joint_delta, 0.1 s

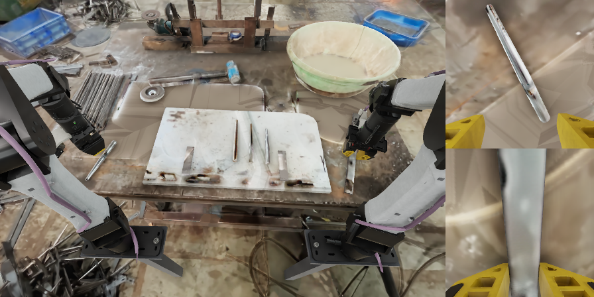R joints -17 100 57 -47 0 4, 271 -373 14, 0 0 -100, -36 -93 0, 22. L joints 29 95 68 -63 -1 -112, 251 429 82, -1 1 -100, 64 77 0, 55. Camera -124 8 607, 57 4 -82, 3 -100 -3

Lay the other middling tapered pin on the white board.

R500500500500500500478 L517512518496507483501
